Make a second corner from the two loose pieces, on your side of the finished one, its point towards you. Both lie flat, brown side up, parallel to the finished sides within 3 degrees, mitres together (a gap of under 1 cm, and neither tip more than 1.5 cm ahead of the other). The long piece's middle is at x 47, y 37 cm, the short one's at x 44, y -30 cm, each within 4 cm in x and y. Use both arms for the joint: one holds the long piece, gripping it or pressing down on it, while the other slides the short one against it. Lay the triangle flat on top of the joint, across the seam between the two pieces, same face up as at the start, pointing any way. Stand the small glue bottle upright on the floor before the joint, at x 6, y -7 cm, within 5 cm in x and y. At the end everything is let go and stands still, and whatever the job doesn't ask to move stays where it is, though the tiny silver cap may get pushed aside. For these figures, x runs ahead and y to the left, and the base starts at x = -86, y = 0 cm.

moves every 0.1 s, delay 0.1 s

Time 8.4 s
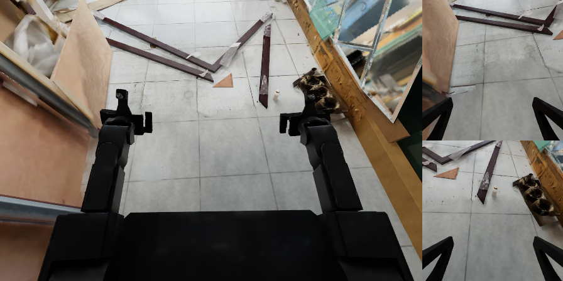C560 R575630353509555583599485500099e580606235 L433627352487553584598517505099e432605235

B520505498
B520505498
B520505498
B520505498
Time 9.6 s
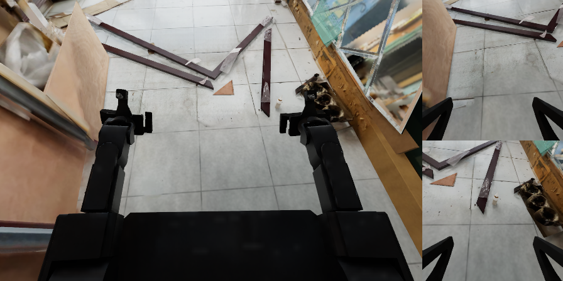C560 R571628350509555583599485499099e576605232 L430626350487553584598517504099e428604233

B520505498
B520506498
B520506498
B520506498
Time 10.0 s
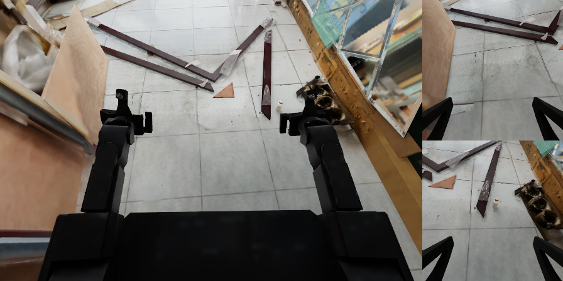C560 R571631353509555583599485500099e576608235 L430629352487553584598517505099e428607235

B520505498
B520505498
B520505498
B520505498
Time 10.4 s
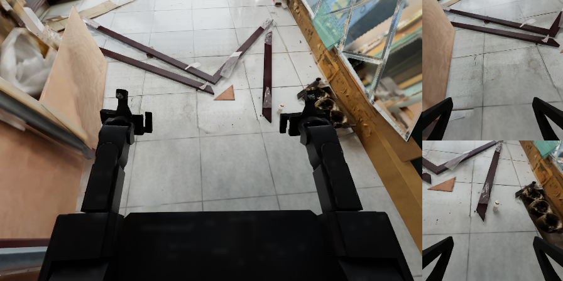C560 R572630352509555583599485500099e577606235 L430628352486553584598517505099e429606234

B520505498
B520505498
B520505498
B520505498
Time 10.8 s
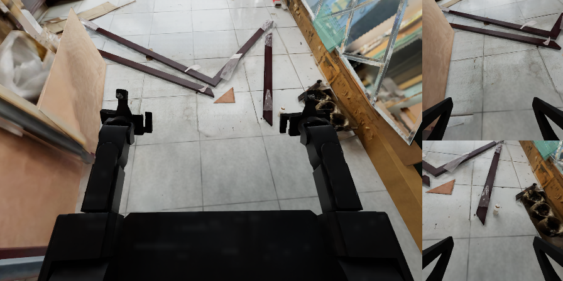C559 R571629352509555583599485499099e575605234 L429626352487553584598517504099e427604234

B520505498
B520505498
B520505498
B520505498
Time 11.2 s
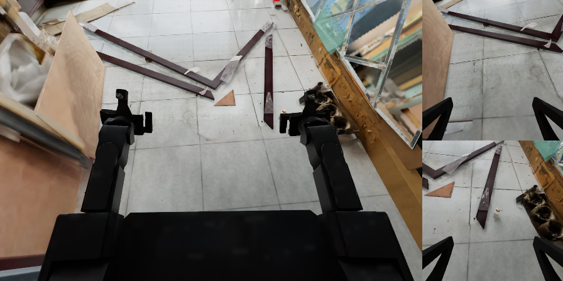C560 R576629356508555583599485500099e582605239 L434627355486553584598517506099e434605237

B520505498
B520505498
B520505498
B520505498
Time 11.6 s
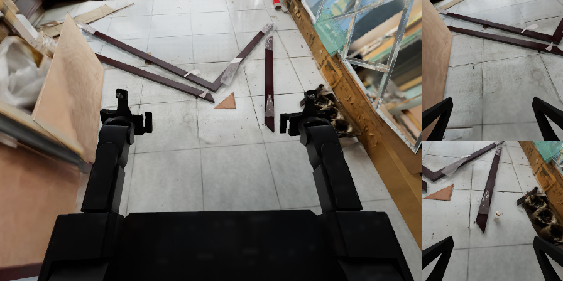C560 R574632350509555583599485500099e579608233 L433629350487553584598517505099e431607232

B520505498
B520506498
B520506498
B520506498
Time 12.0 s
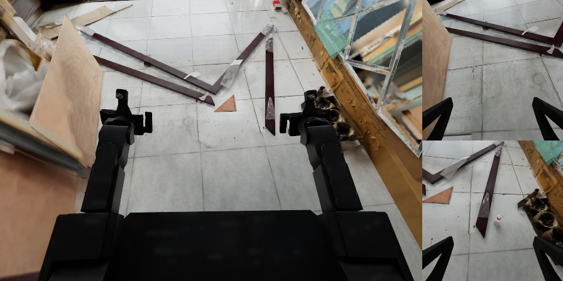C560 R570631351509555583599485500099e576607234 L429628351486553584598517505099e428607233

B520505498
B520505498
B520505498
B520505498
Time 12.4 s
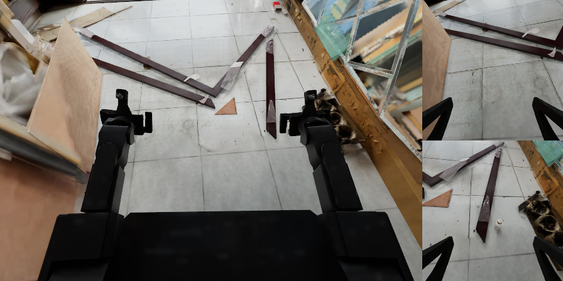C560 R574629353509555583599485500099e579605236 L432626353486553584598517505099e431605235

B520505498
B520505498
B520505498
B520505498
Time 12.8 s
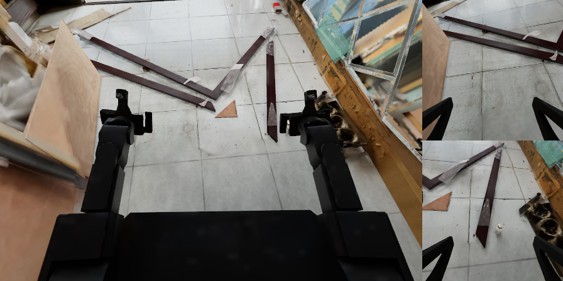C560 R574631352509555583599485499099e578607234 L432629353487553584598517504099e430607235

B520505498
B520505498
B520505498
B520505498
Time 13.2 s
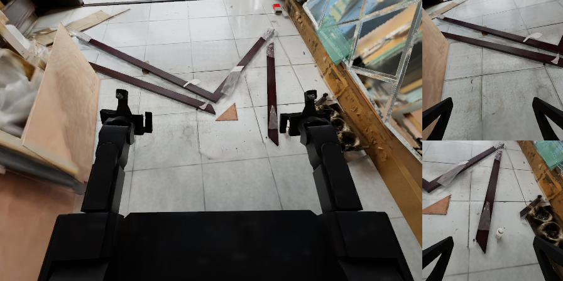C560 R577629354508555583599485500099e583605237 L435627353486553584598517506099e435605235

B520505498
B520505498
B520505498
B520506498
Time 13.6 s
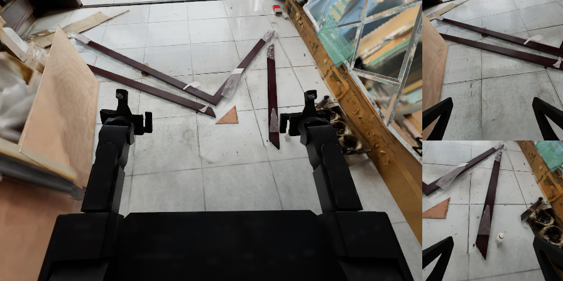C560 R575631358509555583599485500099e580607240 L433628357486553584598517505099e432606240

B520506498
B520506498
B520505498
B520505498
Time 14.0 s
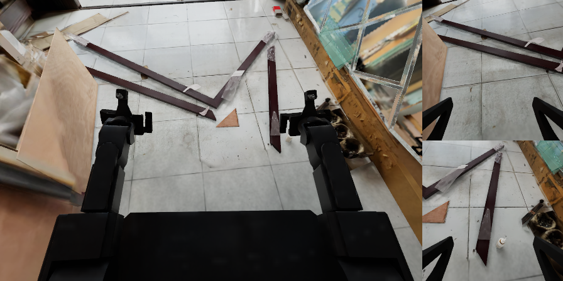C560 R576631351508555583599485500099e582607233 L434628349486553584598517506099e434606232

B520505498
B520505498
B520505498
B520505498
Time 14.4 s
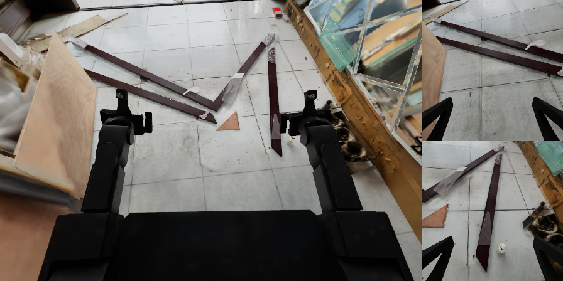C560 R574631351509555583599485500099e579607234 L432628351487553584598517505099e431607233

B520505498
B520505498
B520505498
B520505498
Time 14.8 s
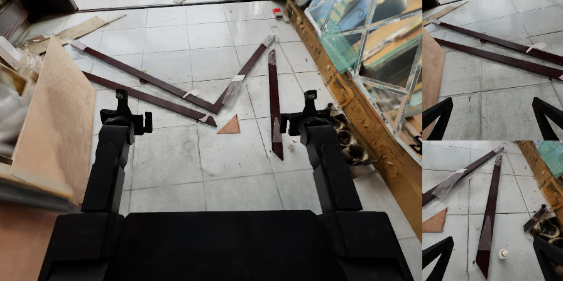C561 R573631346509555583599485499099e577607229 L431629347487553584598517504099e429607230

B520505498
B519505498
B519505498
B519505498
